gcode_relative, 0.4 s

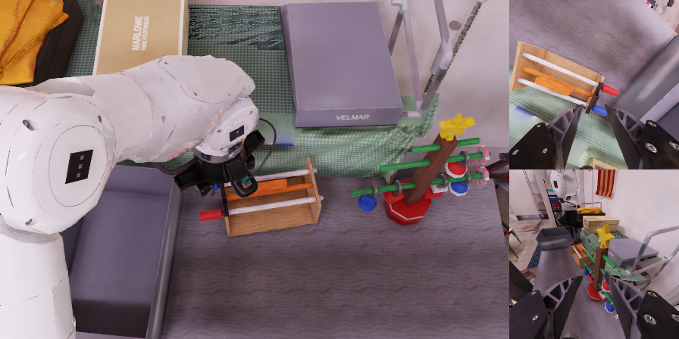R 374 -354 163, 33 81 -48, 93 -36 2, 43. L 411 62 37, 1 2 -100, -56 83 1, 44. Camera 24 3 876, 44 0 -90, 1 -100 0

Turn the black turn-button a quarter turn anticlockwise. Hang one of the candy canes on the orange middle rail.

T1 G91 G1 X-9.7 Y2.4 Z-34.9 A8.2 B-3.9 C-13.3 S43.8
T2 G91 G1 X-0.1 Y-0.7 Z-0.4 A0.3 B0.6 C-21.3 S44.4
